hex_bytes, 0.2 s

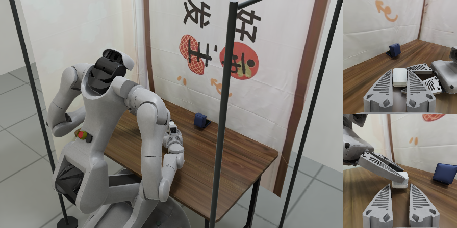R -5 1225 1613, -9 31 95, 99 0 10, 66. L -10 1181 1633, 83 55 8, 9 0 -100, 51. Camera 1244, 0 56 83, 100 0 0

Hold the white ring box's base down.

8017FC7FE80A7FD8008908008008008008008009AA
